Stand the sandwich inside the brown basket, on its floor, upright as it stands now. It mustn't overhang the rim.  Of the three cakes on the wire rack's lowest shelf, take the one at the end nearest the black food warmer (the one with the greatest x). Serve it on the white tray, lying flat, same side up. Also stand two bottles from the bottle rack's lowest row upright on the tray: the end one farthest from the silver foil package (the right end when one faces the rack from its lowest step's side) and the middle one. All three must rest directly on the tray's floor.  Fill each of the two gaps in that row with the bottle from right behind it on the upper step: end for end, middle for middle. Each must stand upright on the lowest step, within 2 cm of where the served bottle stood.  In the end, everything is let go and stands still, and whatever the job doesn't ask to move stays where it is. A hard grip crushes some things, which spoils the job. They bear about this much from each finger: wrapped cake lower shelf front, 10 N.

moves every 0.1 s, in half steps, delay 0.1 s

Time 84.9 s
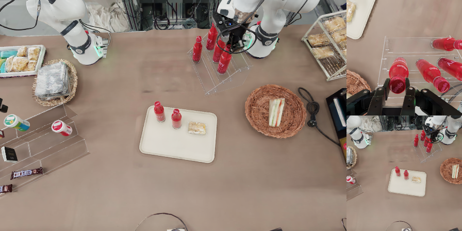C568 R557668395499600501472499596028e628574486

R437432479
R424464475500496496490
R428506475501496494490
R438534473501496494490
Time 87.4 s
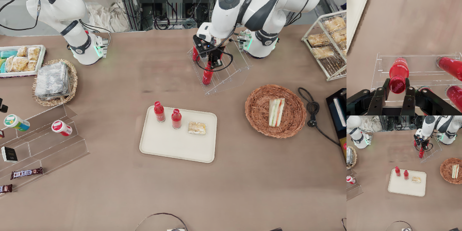C568 R541695392499600501471498596028e614567461

R509500489
R507500494
R505500498
hold
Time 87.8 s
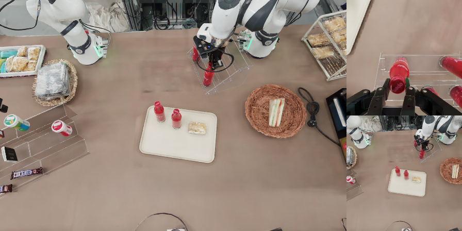C568 R541695391500600500470500596028e614567461

hold
hold
R503498499500500500534
R502498501500500500534
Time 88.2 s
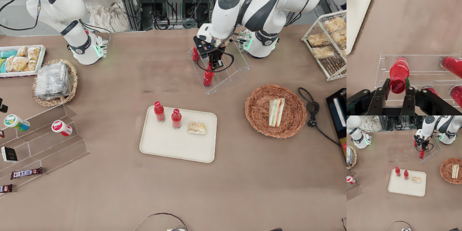C568 R542695391500600500470500595028e614567461

R502498501500500500534
R497496501500500500525
R498460505500500500517
R498426510499500502508
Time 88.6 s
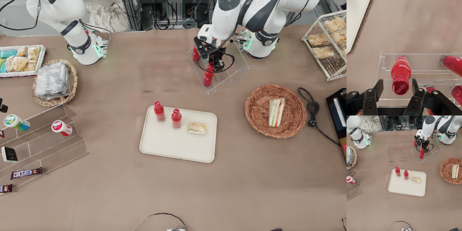C568 R543695390501600500470500595062e615567463

R501374518
R503332523
R513318550
R521320577
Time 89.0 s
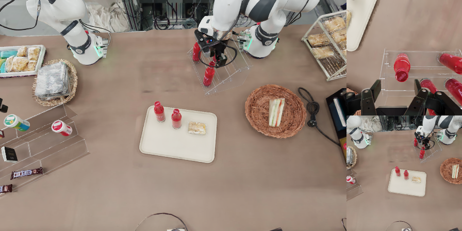C568 R543682390503600499469501595062e618568470

R532374610502502505500
R541426634503504508500
R542470632503502508500
R544494622503502508500
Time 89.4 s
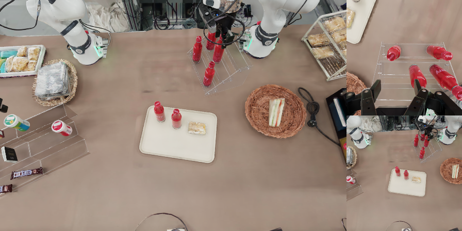C568 R548664405503600499470502595062e629575487

R537500595503500508500
R528500576503500508500
R516496553505500509500
R505494539505502509500
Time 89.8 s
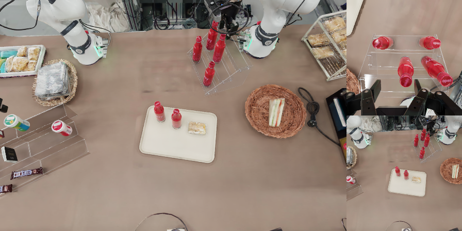C568 R553665414504600497469504595062e637581495

R500492530508502508500
R496492529508502508500
R494492528508502508500
R492492527508502508500
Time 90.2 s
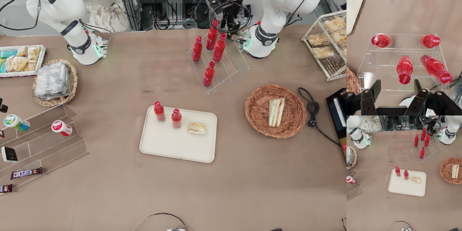C568 R554665415503600497469504595062e639583497

R495492522506502507500
R497494516505502504500
R500496509
hold
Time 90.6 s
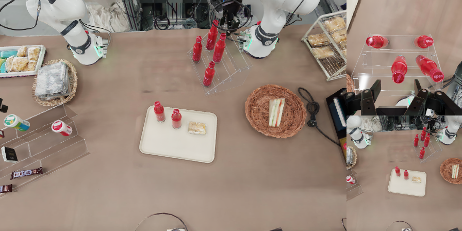C568 R553664418500600500469500595062e641583497

hold
hold
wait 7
R500526496
R500550496
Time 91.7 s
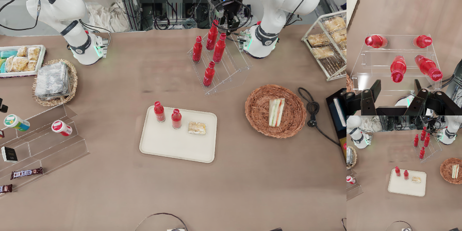C568 R554664419500600500469500595062e642584497

R498566495
R494572493
R493560495
R491548496
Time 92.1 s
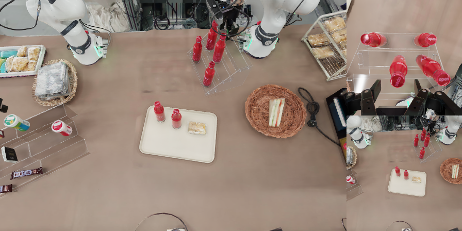C568 R555672418501600502469499595062e641583496

R490530498
R490518498
R489510500495504502460
R489506500495504502460
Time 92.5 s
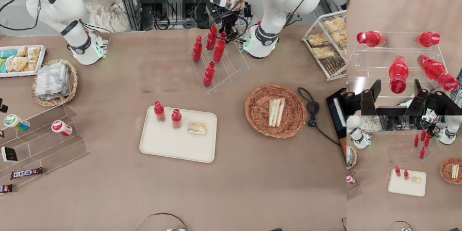C568 R555676418501600502468498595060e640582495

R490506498495504502460
R492506499497502501460
R496504498499500502460
R498502499500500500469
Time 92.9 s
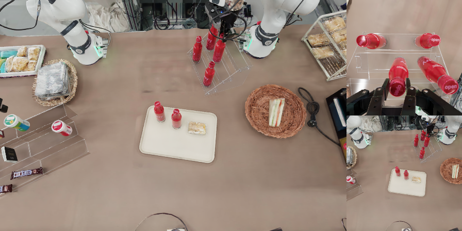C568 R554676418500600500470500595029e640582495

R498502499500500500472
R500502500500500500472
R500468500500500500472
R500434500
R500396500
R501364498
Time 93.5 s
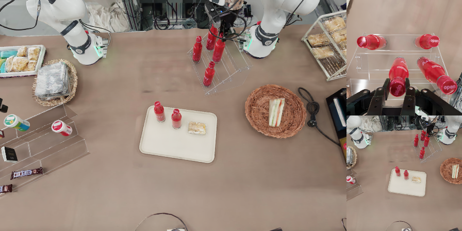C568 R553674418500600500470500595028e640582496

R475374487
R451398476
R429438469500496496490
R416468463501494492490
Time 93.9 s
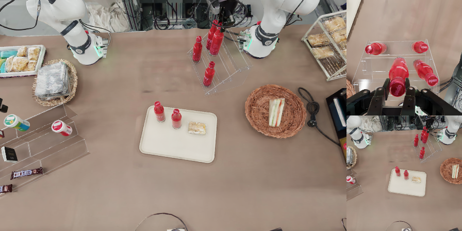C568 R547660418496600499473500596028e640581495

R418506462502494490490
R422534459501492492490
R449560467501492492490
R472576475501492494490
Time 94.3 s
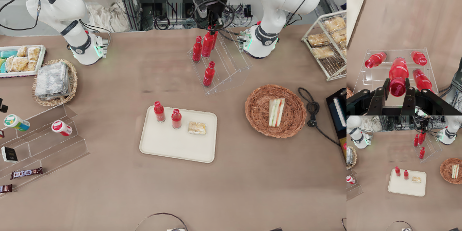C568 R536664415498600500473499596028e631575487

R491582481500494496490
R503586484497494497490
R506576485497492497490
R506564487497492497490
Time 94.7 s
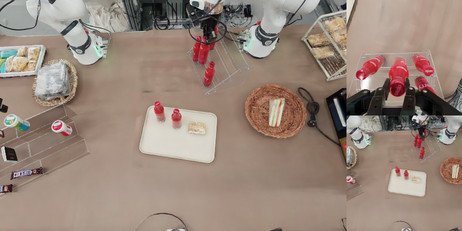C568 R534680414499600501473499596028e625571479

R503546488498492499490
R500534489498492499490
R499528488498492499490
R499526488498492499490
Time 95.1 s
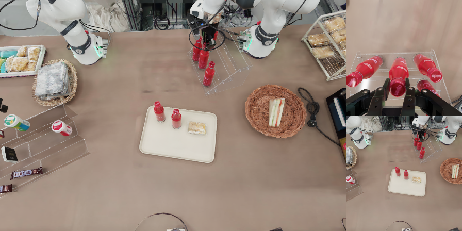C568 R535687414500600501473499596028e622570476

R497526488498492499490
R498528486498492499490
R498526486498492499490
R498524486498492499490
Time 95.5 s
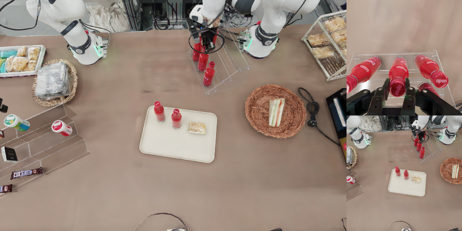C568 R535693414500600501473499596028e620569473

R499512487498492499490
R499502487498492499490
R500500489498492499490
R500500489498492499490
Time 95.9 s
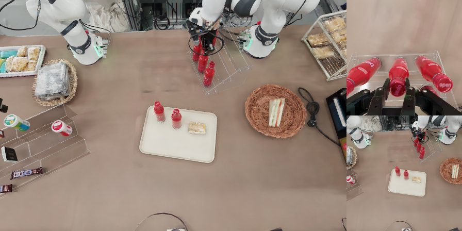C568 R534695414500600501473499596028e619568472

R500500489498492499490
R502500490498494499490
R501500492
R503500493
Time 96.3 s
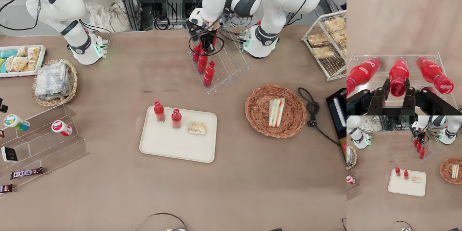C568 R534695413499600500471500596028e619568472

R502500495
R502500496
hold
hold
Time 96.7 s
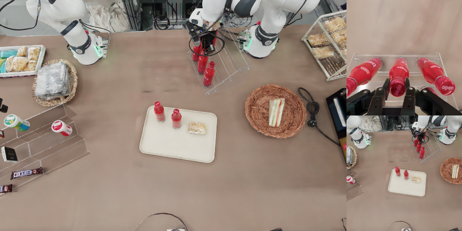C568 R534695413499600500470500595028e618568472

hold
R503500499501500498538
R503500499501500498538
R503500499501500498538
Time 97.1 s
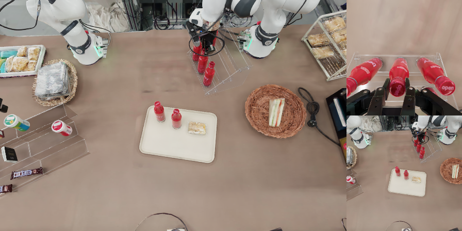C568 R534695413499600500469500595032e618568472

R500498500501500498529
R497462501500502500520
R497428501500502500512
R494388499
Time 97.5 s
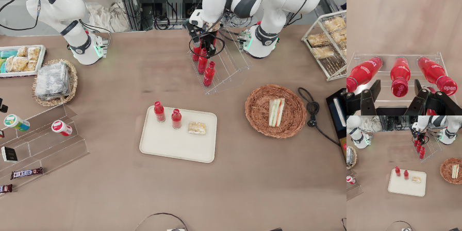C568 R535695412500600500469500595064e618569472

R494358499
R486354498
R478362499
R475386502
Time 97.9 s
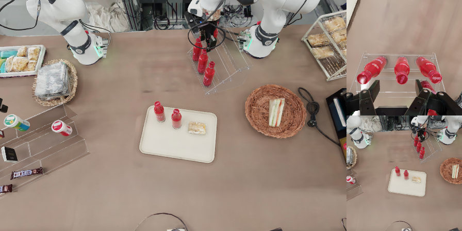C568 R532676410500600499469501595066e622570477

R473408501
R478432501
R482446501
R488464501
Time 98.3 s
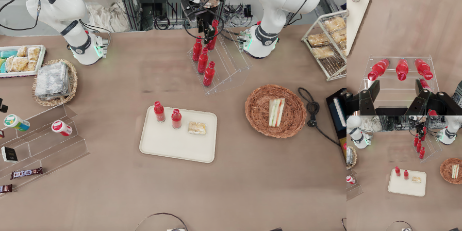C568 R528666410500600498470502595066e623571479

R494476504
R498484504
R500488504
R500488504
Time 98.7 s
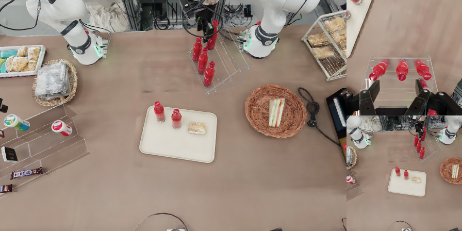C568 R527664410500600498470502595066e622570478

R500486504
R500486504
R500490504
R498496505
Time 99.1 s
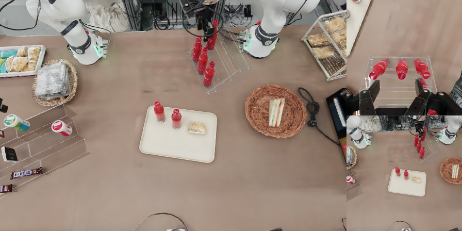C568 R528663410500600500469500595066e622570477

R498500505
R499502506
R500502504
hold
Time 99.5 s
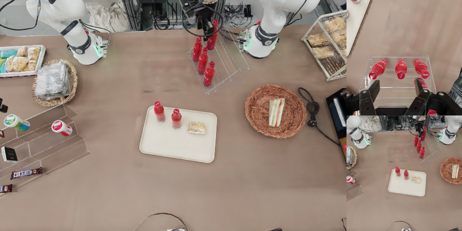C568 R527662410500600500470500595066e622570477

hold
hold
hold
hold
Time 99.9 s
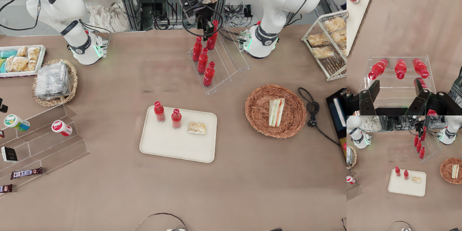C568 R527662410500600501470500595066e623570477

hold
hold
hold
hold
